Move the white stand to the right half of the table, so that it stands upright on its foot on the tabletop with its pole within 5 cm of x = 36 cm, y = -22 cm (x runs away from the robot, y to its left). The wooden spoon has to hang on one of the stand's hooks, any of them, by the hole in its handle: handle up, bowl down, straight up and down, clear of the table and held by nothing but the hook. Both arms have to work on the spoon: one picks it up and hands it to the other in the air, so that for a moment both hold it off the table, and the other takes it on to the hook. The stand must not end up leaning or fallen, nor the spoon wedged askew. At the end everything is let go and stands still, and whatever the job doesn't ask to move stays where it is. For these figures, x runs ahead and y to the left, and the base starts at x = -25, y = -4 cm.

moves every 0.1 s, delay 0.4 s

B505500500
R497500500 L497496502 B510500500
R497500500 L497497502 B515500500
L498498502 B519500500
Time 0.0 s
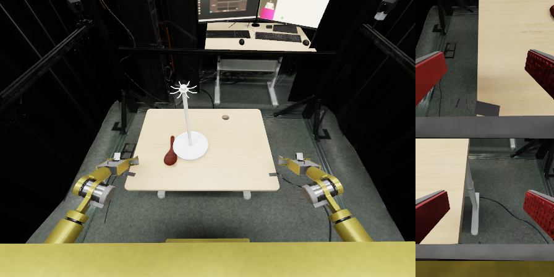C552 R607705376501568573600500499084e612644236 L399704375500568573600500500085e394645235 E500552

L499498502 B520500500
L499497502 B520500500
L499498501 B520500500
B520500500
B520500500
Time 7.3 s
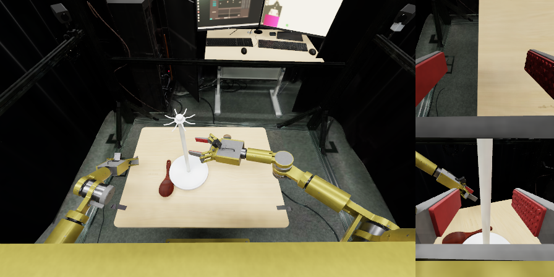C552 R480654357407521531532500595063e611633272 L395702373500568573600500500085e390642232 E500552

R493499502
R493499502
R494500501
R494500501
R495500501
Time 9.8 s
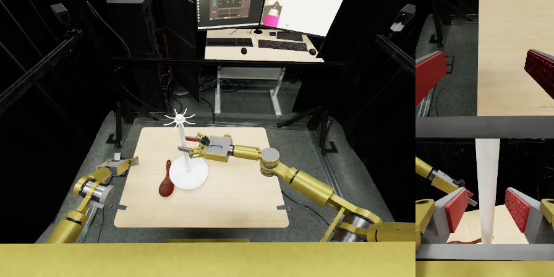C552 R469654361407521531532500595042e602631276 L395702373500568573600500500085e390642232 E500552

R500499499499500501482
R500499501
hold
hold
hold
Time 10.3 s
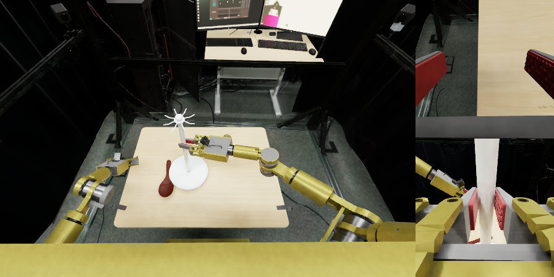C552 R469654361407521531532499595019e601631276 L395702373500568573600500500085e390642232 E500552

R500494500
R500488500
R500492499
R502491499
R503487500
R504485500
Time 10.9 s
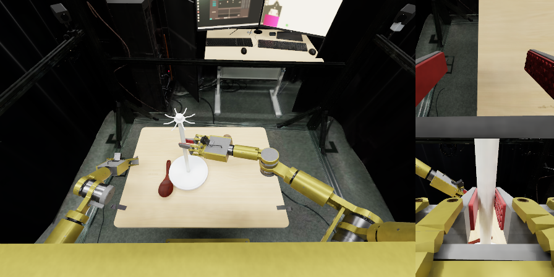C552 R469653361408522531532501595019e603631277 L395702373500568573600500500085e390642232 E500552

R504486499
R504486499
R503490500
R507495499
R511497497501499499490
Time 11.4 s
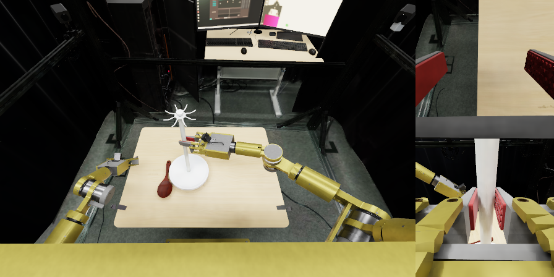C552 R471647360408522531532501595019e607629279 L395702373500568573600500500085e390642232 E500552

R513498496
R514498497502499500490
R514498497
R514498497
R514497497501499500490
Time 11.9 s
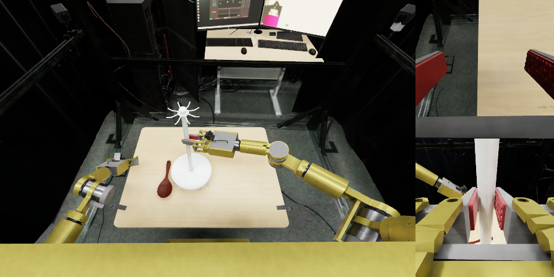C552 R474645359407522531532501595019e612628280 L395702373500568573600500500085e390642232 E500552

R509498498
R509499499
R512499497
R514500497501499499490
R514500496
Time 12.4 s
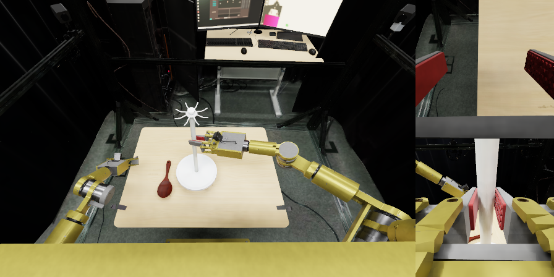C552 R481644357407522529530501595019e618628278 L395702373500568573600500500085e390642232 E500552

R514499497
R514500497501499500490
R514500497
R512499498
R512499497501499500490 L501500499
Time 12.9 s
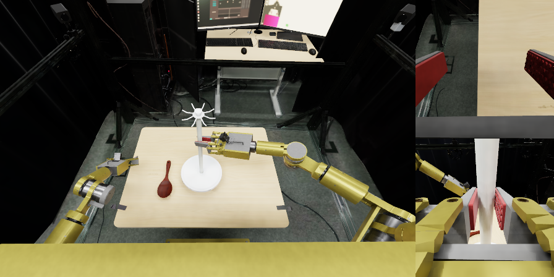C552 R488644355407522529530501596019e623628276 L395702373500568573600500500085e390642232 E500552

R513500497 L502500499499500500500
R514500497 L503500499
R514499497502499500490 L503500499499500500500
R514499497 L502500499498500500500
R514500497 L503499500
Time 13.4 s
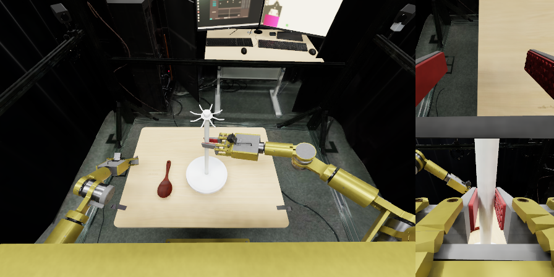C552 R494644354406522527528502596019e627628273 L395702373500568573600500500085e390642232 E500552

R513500496 L503499500
R511500497501499499490 L503500499499500500500
R512500498 L505500498497500500500
R513499498 L507499499496500500500
R514499497501499500490 L508499499497500500500
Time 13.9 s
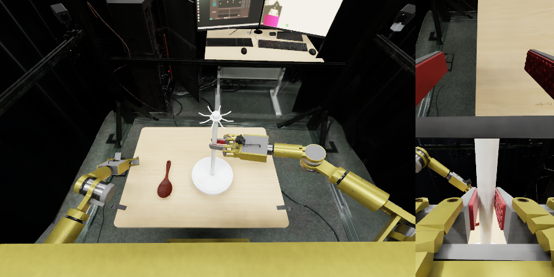C552 R502644352406522527528501596019e632627269 L396702372500570572600500500085e390642233 E500552

R514499496 L509499499497499499500
R514499497 L509499498496499499500
R514500497501499500490 L508498499496500500500
R514500497 L508498499497500500500
R511499498 L507499499497500500500
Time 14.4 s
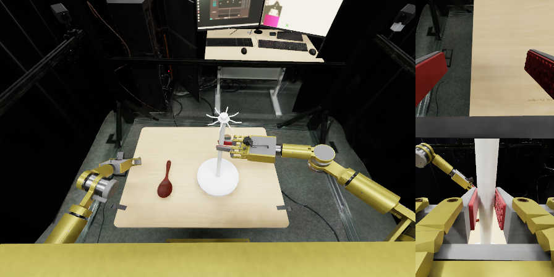C552 R508644351406522526526501596019e636626267 L398702371499574567600500501085e391643236 E500552

R511499497 L508499498496500500500e498499509
R513499497502499500490 L509499498496500500500e497499511
R514500497 L509499498496500500500
R514500497 L510499497496500500500
R514500496501499500490 L510498498495500500500
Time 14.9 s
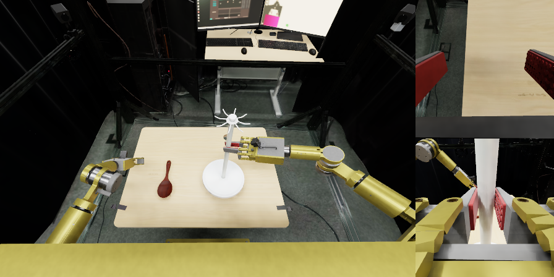C552 R515644349406522525526502597019e640626263 L402702370499578562600500501085e394642240 E500552

R514500497 L511499498495499499500
R514499497 L510498499496499499500
R512500497 L508499498497500500500e495498511
R511500497501499500490 L509499498496500500500e493497512
R513500497 L508499497495500500500
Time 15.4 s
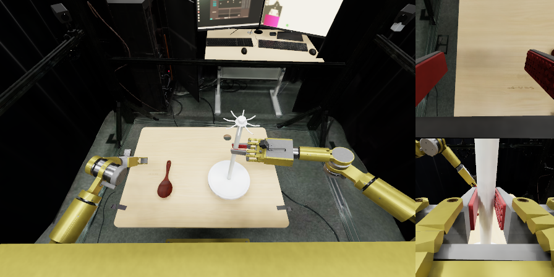C552 R523644347405522523524501597019e644625260 L407701368499584555600500502085e395641247 E500552

R514500497 L510498499496500500500
R514500497501499499490 L510499498496500500500
R514499497 L510499498495500500500
R514499497 L510498498495500500500e497495516
R514500497501499500490 L511498498496499500500e495495516
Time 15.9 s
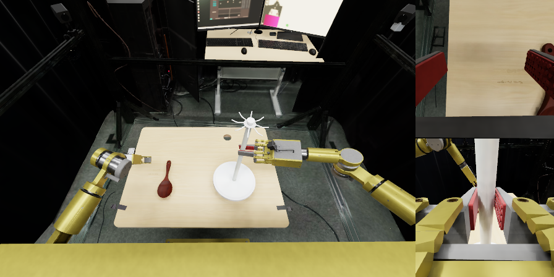C552 R530644345405522523523501597019e647623257 L412701367499588548600500502085e395640253 E500552

R511500498 L507499499497500500500
R509503498 L510499498495500500500
R509506497 L512499496494500500500
R510508498 L515499497494500499500
R510508498501499500490 L514499497493499499500e501491520
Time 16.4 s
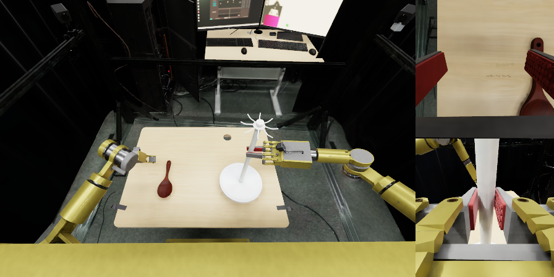C552 R536644343405522521522502598019e650622255 L418700365499592540600499503085e397638260 E500552

R510507498 L515499497493499500500e499490522
R508505499 L509499499496500501500
R503505499 L510500498496500500490
R501506500 L512502496495500500490
R500507500 L514503497494500500492e501490517
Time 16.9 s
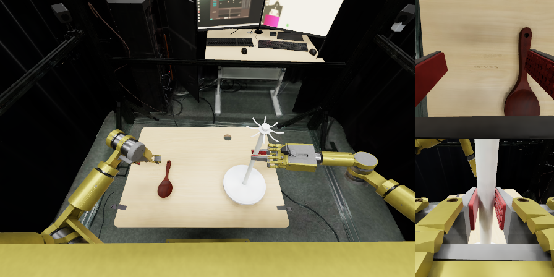C552 R541648342405522520521502598019e651622253 L424701363499596528600500504085e399634269 E500552

R500508501 L514503497494500499500e499489519
R500507501 L512502498495500500500
R500506500 L513502497495499500500
R500504500 L509501498496500500500
L507502499497500500491e495492511
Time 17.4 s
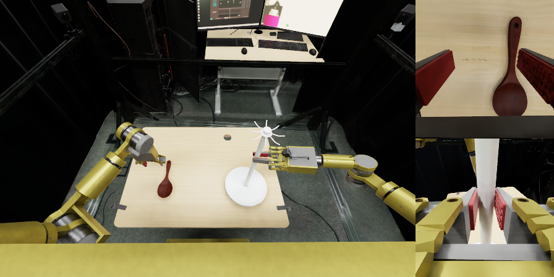C552 R543652342405522520521502598019e650622252 L430702361500598519600499504072e401630276 E500552

R499501500 L508504498497500500491e494492512
R500501500 L506504498497500500492
R500501501 L507503498497500500500
L508503498
R500501500 L507502499498500500500e498493510
